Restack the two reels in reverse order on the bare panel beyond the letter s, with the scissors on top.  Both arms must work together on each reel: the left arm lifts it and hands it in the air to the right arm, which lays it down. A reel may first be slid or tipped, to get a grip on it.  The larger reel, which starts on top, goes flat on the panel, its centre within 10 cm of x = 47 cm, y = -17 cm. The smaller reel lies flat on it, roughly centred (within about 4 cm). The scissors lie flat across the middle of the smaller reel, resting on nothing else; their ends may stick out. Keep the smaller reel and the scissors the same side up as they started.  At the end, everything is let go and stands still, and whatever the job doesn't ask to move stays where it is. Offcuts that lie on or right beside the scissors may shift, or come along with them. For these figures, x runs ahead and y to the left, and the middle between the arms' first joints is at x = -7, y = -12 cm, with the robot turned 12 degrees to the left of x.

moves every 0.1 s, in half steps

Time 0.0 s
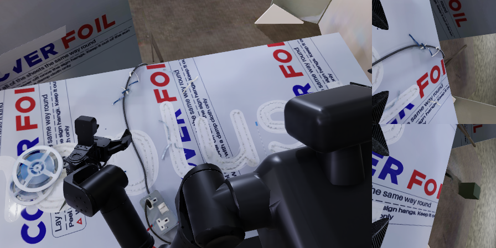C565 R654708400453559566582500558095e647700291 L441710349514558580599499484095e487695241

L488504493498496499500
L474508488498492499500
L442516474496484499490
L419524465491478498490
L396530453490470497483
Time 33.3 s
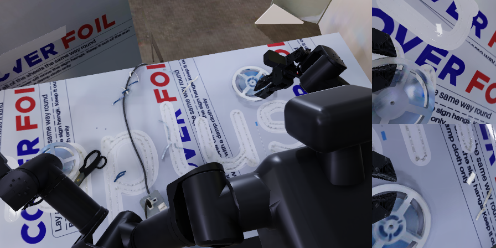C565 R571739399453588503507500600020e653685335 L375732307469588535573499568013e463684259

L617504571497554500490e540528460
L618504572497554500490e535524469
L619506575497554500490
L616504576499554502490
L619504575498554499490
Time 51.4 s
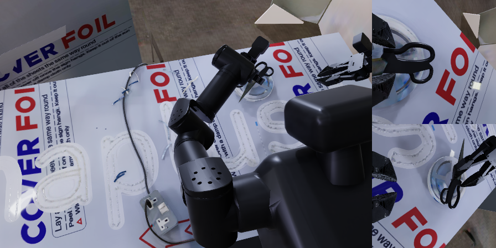C565 R629721406442579521534500594019e679678310 L575742424544579543572498430044e508675328

L498524526505502506490
L497526508
L499518504
L501504506
L499504502
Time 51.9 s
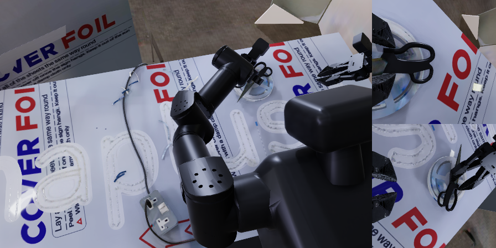C565 R629721406442579521534500594019e679678310 L575746426543579544571500430044e508671330

hold
hold
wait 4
L498502499498498499515
L498502499498498499515
L498502499500500500513
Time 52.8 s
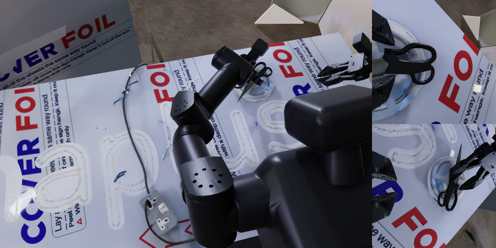C565 R629721406442579521534500594019e679678310 L575747426542579544572500430054e508671330

L502496501500500500506
L503494502
L503494502
L503494502
L503494502
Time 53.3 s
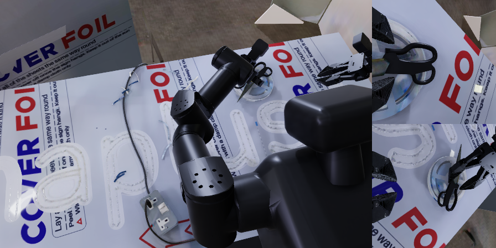C565 R629721406442579521534500594019e679678310 L575747426542580544572500431058e508671331

L503482502
L503470502
L494442498
L487424490
L463418470502500497509
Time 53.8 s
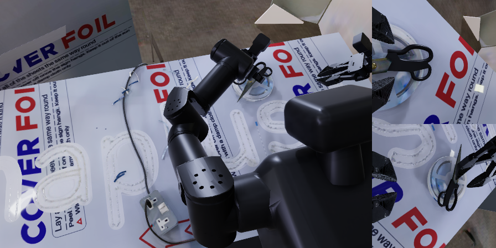C565 R629721406442579521534500594019e679678310 L573737423542580543572500430059e502670330

L445426447502502497509
L436442442503500500513
L449450448501500498509
L467464463501500498508e448496479
L475476479e461490489
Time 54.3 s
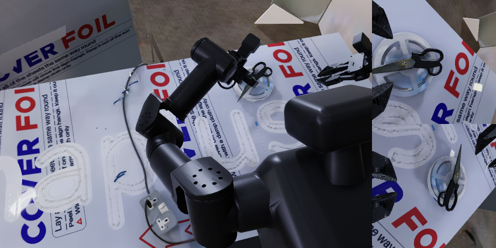C565 R629721406442579521534500594019e679678310 L560725411543579543572499430073e486671324

L489486492
L497492498
L502494501
L500496503
L499496502
L499496502
L500496503
L500496503
L500496503
L502494501
L502496501
L502496501
L500496503
L502496501
L502496501
L502496501
L502496501
L502496501
L502496501
L500496503
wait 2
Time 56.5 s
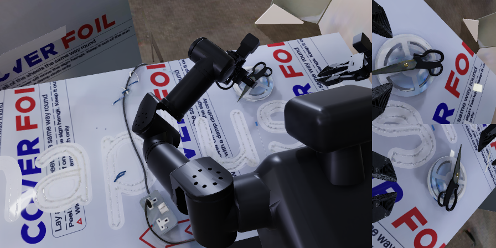C565 R629721406442579521534500594019e679678310 L559724410542579544572500430075e484671323

hold
hold
hold
hold
hold
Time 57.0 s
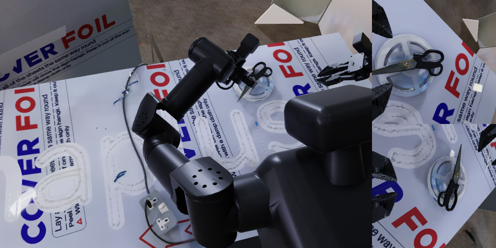C565 R629721406442579521534500594019e679678310 L559724410542579544572500430075e484671323

done
